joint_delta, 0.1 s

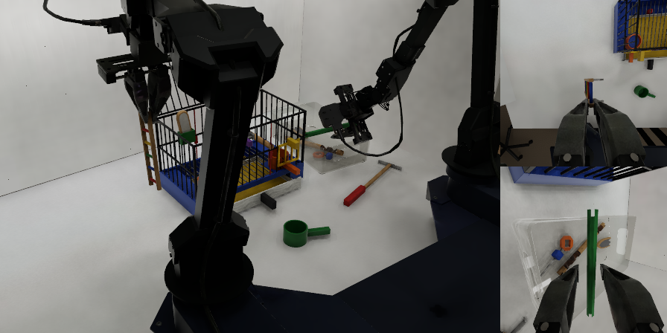R joints -1 13 52 -3 -21 -83, 397 -294 88, 72 3 -69, 69 -8 72, 31. L joints -10 -22 25 2 79 -11, 266 253 314, 14 0 -99, -1 -100 0, 6. Camera -485 553 668, 72 -48 -50, -56 -83 0

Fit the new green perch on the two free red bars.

R502499499502502499469 L500500500500500500494
